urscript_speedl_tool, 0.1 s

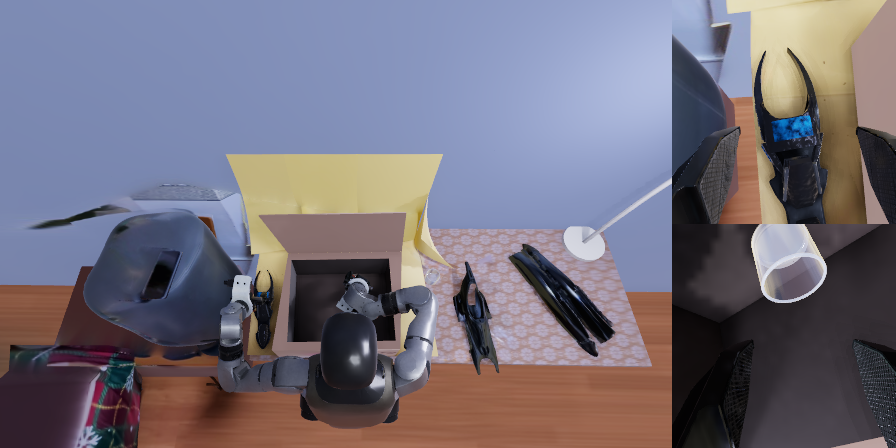R 49 1128 395, 8 80 60, -85 -27 46, 54. L -279 1098 346, 13 76 64, 99 -7 -11, 67. Camera 1219, -2 88 47, 100 2 0

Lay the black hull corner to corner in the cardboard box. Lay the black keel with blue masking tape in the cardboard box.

speedl(in_tool([-0.055, -0.018, -0.050, -0.10, 0.14, 0.70]), a=5) # right
rq_move(98) # right
speedl(in_tool([-0.070, 0.000, 0.006, 0.15, -0.14, -0.23]), a=5) # left
rq_move(59) # left
